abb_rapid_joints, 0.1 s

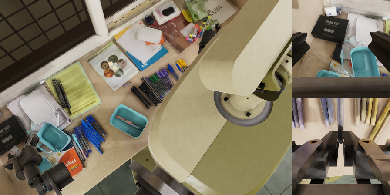R joints -111 70 71 -93 12 66 45, 213 -325 51, 2 1 -100, -40 -91 -1, 7. L joints -79 -90 106 -100 19 45 -21, 586 402 253, 72 0 -69, -2 -100 -2, 78. Torso joints 433. Base. Camera 104 186 1287, 19 -24 -95, -79 -61 0
T_ROB_R: MoveAbsJ [-110.6,70.1,70.8,-92.7,11.5,65.5,44.6], vmax, fine, tool0;
T_ROB_R: g_MoveTo 6.6;
T_ROB_L: MoveAbsJ [-78.8,-90.4,105.7,-99.7,19.3,44.9,-20.9], vmax, fine, tool0;
T_ROB_L: g_MoveTo 77.6;
Set_torso [433.0];
Set_base [0.0,0.0,0.0];

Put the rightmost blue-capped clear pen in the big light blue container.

T_ROB_R: MoveAbsJ [-110.7,70.0,70.9,-93.3,11.5,66.0,44.7], vmax, fine, tool0;
T_ROB_R: g_MoveTo 0.0;
